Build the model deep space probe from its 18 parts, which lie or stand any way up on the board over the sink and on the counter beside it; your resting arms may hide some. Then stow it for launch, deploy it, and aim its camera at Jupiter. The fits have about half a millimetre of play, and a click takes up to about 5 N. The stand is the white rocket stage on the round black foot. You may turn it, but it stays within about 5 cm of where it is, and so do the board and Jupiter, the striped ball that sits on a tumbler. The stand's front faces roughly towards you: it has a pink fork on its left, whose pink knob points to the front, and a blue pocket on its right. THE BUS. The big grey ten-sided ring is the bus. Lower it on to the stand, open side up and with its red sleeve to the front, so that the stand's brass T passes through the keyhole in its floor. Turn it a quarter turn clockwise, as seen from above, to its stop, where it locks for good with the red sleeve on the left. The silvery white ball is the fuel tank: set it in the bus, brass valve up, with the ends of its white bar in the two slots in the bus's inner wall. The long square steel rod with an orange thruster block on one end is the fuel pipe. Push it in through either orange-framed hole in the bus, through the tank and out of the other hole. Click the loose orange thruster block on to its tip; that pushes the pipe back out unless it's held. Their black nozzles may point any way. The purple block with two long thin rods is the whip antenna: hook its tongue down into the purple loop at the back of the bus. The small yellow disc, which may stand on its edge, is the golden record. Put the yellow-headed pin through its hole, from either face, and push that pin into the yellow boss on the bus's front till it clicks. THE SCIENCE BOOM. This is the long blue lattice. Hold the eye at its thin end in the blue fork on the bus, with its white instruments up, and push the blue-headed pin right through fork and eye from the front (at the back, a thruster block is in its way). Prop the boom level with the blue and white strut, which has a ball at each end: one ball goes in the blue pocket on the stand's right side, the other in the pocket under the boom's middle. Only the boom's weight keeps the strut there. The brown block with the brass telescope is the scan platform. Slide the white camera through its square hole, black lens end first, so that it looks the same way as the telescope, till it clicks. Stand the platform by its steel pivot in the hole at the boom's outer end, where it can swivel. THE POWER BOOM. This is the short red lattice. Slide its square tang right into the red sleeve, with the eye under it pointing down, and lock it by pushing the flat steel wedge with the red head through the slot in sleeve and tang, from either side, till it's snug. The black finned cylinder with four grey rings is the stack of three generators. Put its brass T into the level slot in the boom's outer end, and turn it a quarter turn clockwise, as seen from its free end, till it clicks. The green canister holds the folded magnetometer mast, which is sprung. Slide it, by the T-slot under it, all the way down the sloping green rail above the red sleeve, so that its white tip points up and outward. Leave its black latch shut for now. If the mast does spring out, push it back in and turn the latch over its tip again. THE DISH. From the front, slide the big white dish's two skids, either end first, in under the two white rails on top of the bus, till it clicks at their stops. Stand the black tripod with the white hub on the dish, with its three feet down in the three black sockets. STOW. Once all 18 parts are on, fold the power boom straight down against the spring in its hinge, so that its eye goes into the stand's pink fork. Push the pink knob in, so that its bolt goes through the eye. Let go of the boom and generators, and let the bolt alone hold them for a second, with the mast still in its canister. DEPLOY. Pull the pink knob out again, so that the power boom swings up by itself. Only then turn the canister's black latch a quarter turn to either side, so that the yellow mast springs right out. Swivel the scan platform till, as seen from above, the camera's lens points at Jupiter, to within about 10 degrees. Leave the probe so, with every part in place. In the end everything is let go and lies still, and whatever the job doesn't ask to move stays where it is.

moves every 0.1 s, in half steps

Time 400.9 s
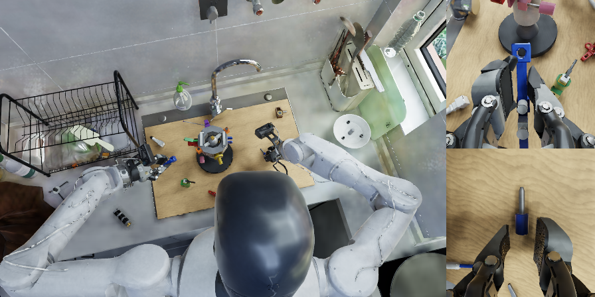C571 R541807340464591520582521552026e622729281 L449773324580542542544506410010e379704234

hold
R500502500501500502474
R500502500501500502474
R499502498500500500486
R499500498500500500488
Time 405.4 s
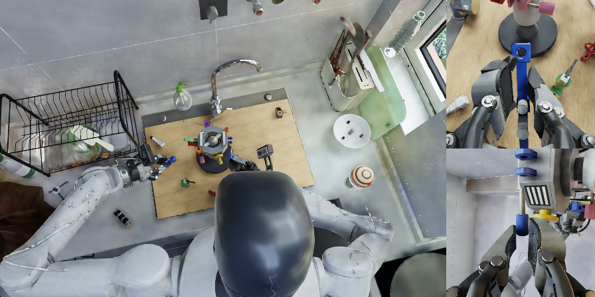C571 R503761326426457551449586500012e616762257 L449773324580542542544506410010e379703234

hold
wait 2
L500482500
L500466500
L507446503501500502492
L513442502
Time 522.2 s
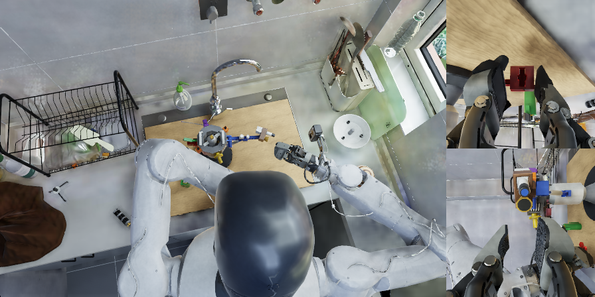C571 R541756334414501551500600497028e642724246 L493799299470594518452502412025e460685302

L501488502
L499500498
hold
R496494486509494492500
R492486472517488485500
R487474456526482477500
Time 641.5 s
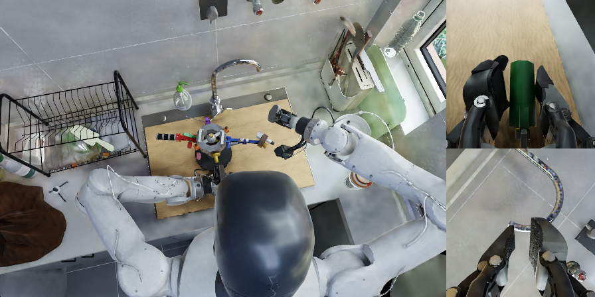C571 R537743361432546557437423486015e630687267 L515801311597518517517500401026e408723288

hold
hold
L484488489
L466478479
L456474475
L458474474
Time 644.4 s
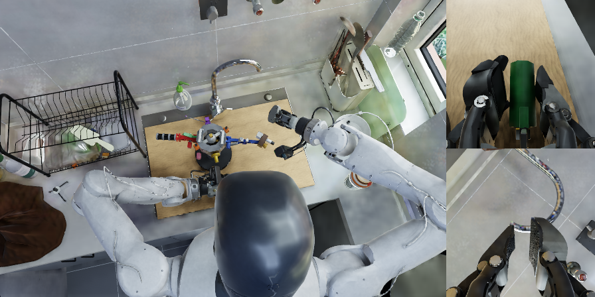C571 R537743360432546556437423487015e630687267 L511801310597519516517499401026e407722288

L501520502
L501508502
L501508502
L500500500500500500490
L500500500
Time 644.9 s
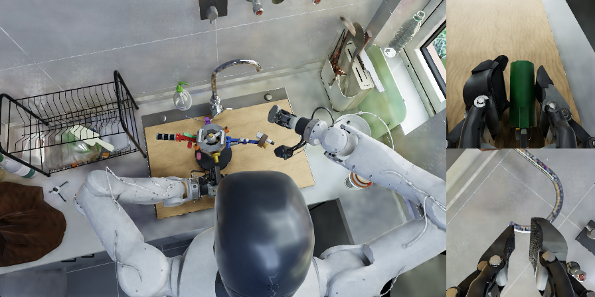C571 R537743360431546556438423487015e630687267 L511802310597518516517499401026e407723288

L500492500
L501492502
L501494502
hold
hold
L484484489501498502490
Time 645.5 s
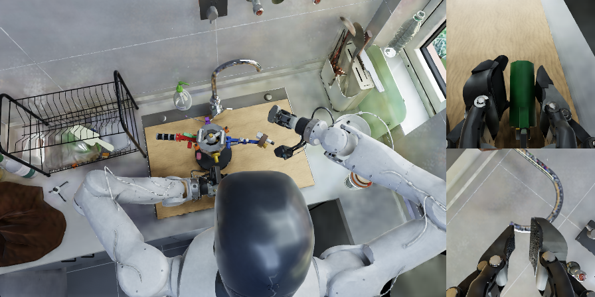C571 R537743360431546556438423487015e630687267 L511800309597518516517499401026e406722287

L469468477
L466478476
L474494481
L485518488
L495536496
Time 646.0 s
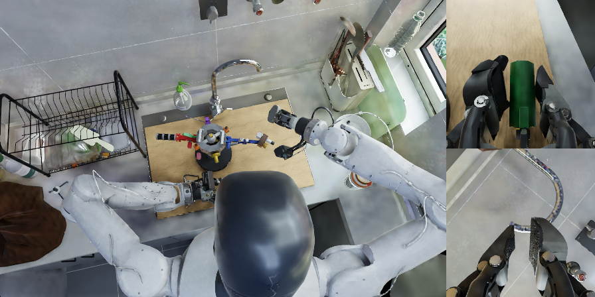C571 R537743360431546556438423487015e630687267 L505799305597518517518499402026e401719284

L499536498
L500522500
L501508502
L501508502
R503504501 L500500500500500500490
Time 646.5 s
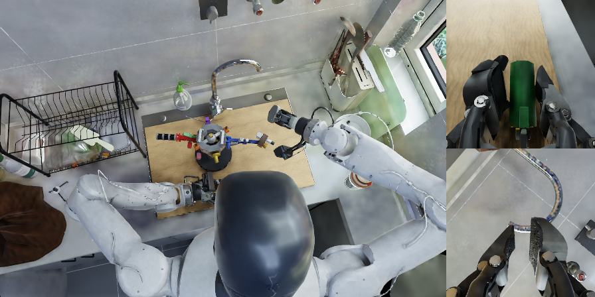C571 R537743360431546556438423487015e630687267 L505802305597518517517499402026e403722284

R504504502 L500500500
R504504502
R504502502
R503502501
R503502501
R503502501 L503504501500500512490
R503502501 L506504501498500523490
R503502501 L506496501499500524490
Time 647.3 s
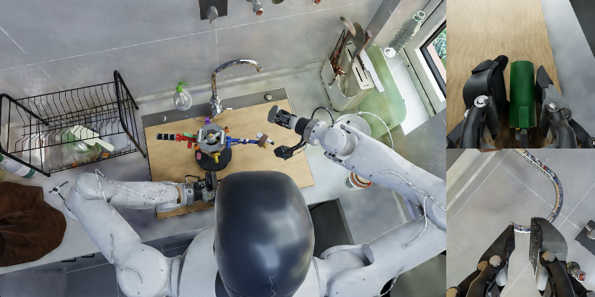C571 R537743360431546556438423487015e630687267 L505803305594529516517499402026e402719285

L506496501499500524490
L503500501498500513490
L504500502
L500506500501500502490
L500508500
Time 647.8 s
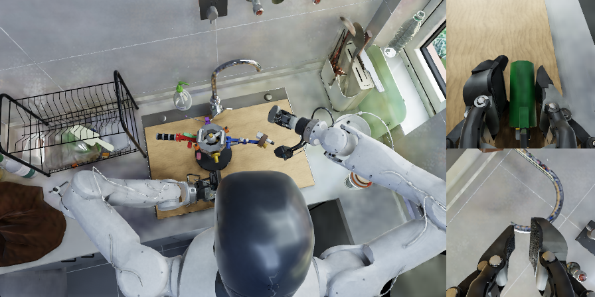C571 R537743360431546556437423487015e630687267 L506804305592537516517500402026e402715285

L500508500
L500506500
hold
hold
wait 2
L500500500500500500514
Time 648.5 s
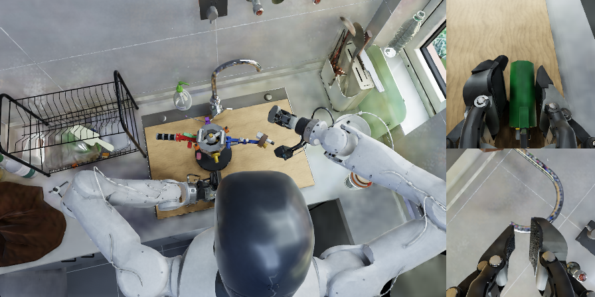C571 R537743360431546556437423487015e630687267 L506805305591537516517500402026e403716286

L500500500500500500512
L500500500500500500509
hold
hold
hold
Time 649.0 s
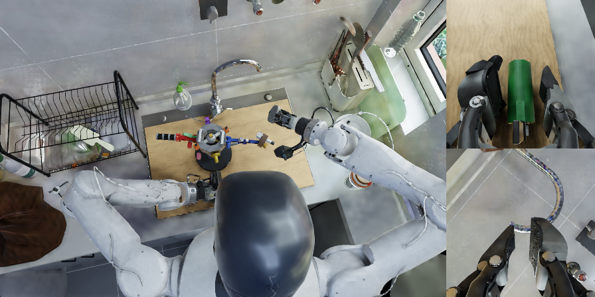C571 R537743360431546556437423487015e630687267 L506805305591537516517500402036e402715285

hold
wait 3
R492498486488506500523 L482494497
R485496472477512500523 L466486495
R467486454469514503514 L441476492
R462484446462516503500 L427468489
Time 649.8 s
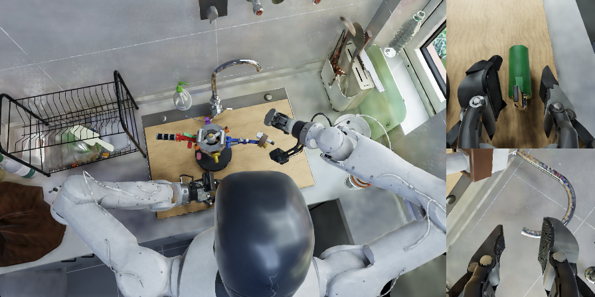C571 R535744354437557553438422510037e629684267 L497801303592537516517500401036e397712280

R458484444462516503500 L422468499
R460484447466516502500 L427466507
R463488448466516502500 L428464521
R464490449465514500500 L431464529
R465496451465514500500 L428462540
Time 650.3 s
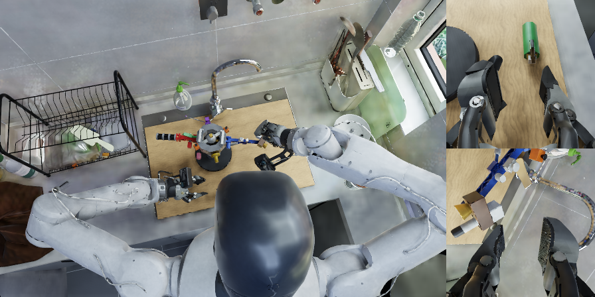C571 R527742341444573540444431547037e624678269 L479793306592537515516499401036e388704267

R466502453466516502500e477486519 L426462543
R465526451465518500500e474492526 L417458549
R462546446461518501500 L412456552
R464574445461516501500 L415454553
R466592448462518503500 L417456549
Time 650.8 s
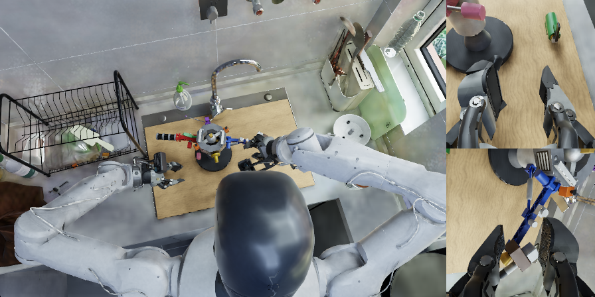C571 R519753328448582523457451576037e617676276 L458782317592537515516499401036e384700257

R471608445461518501500 L431464540
R470610443460516499500 L444472535
R470610443460516499500e467556558 L471486518
R471610445461516501500e471570556 L491494508
R468604444462518503500
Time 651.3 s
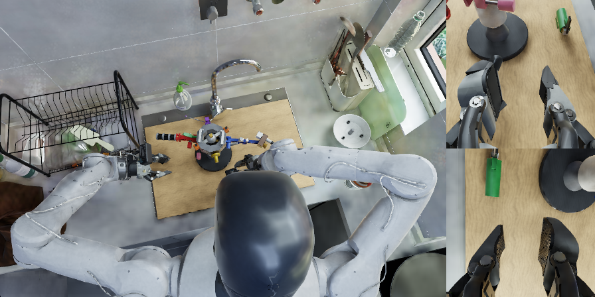C571 R512779315449586503472480594037e609687288 L449778322591537516517500402036e383700256

R469602446463518501500
R473586453468512501500
R479572462472510501500 Le505488511
R487538480486506499500e492540514 Le505488511
R495514489e500522504
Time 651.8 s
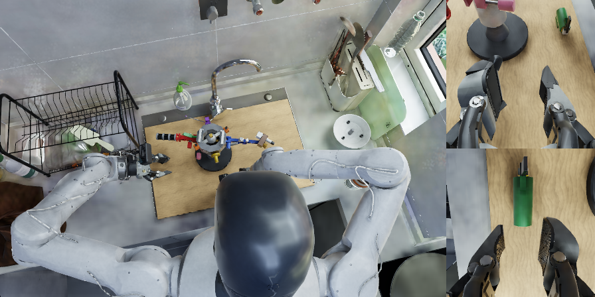C571 R507796306449585489481501598037e602698295 L449778322591537516517501402036e384698257

R494500499
hold
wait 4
R483522496
R471544495502500499500
R469552488
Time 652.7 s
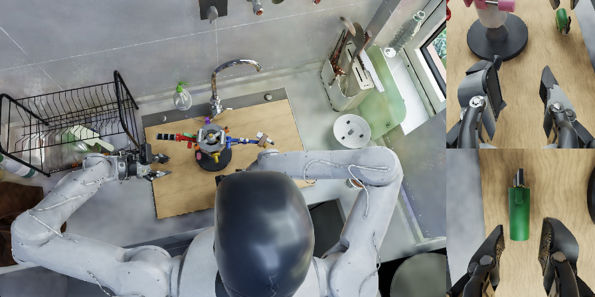C571 R503801306448585490481500598037e599702297 L449777322591537516517500402036e384698257

R474548488
R483536492
R489526493
R495512496
R499506498
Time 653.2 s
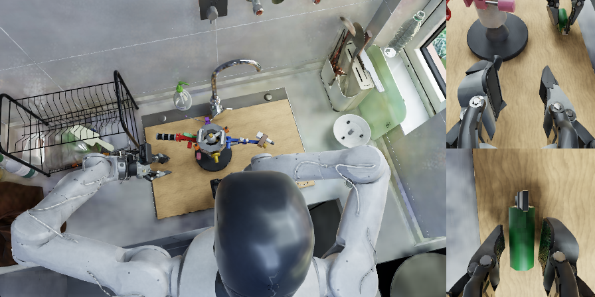C571 R500807305449585490481500598037e594706300 L449777322591537516517500402036e384698257

hold
hold
R502502499499500498463
R502500499499500498463
R502500499500500500475
